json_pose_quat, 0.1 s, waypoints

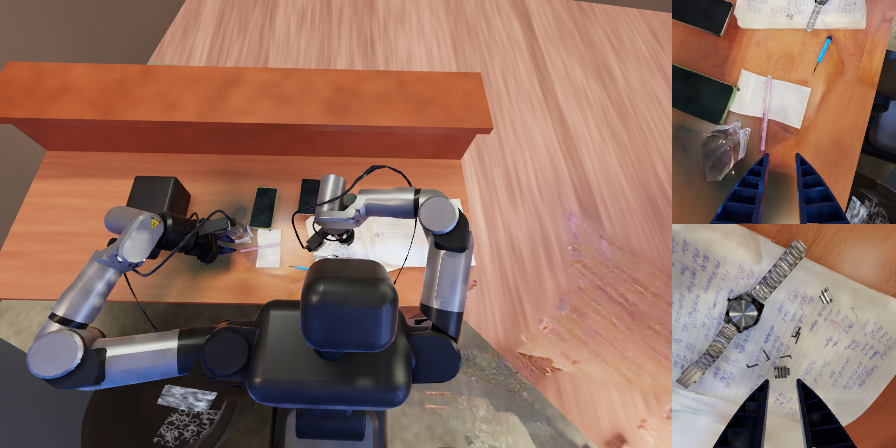R 351 -26 51, 6 -9 -99, 78 63 -1, 24. L 274 295 159, 15 -47 -87, -95 -31 1, 23. Camera -33 -3 1025, 40 -1 -91, 2 -100 1
{"right": {"position": [0.351, -0.026, 0.051], "rotation": [0.047, 0.428, 0.902, -0.030], "gripper": 0.024}, "left": {"position": [0.274, 0.295, 0.159], "rotation": [0.154, 0.783, -0.567, 0.205], "gripper": 0.023}}

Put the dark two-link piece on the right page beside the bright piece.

{"right": {"position": [0.353, -0.030, 0.023], "rotation": [0.044, 0.406, 0.912, -0.035], "gripper": 0.023}, "left": {"position": [0.274, 0.296, 0.159], "rotation": [0.155, 0.781, -0.570, 0.205], "gripper": 0.024}}
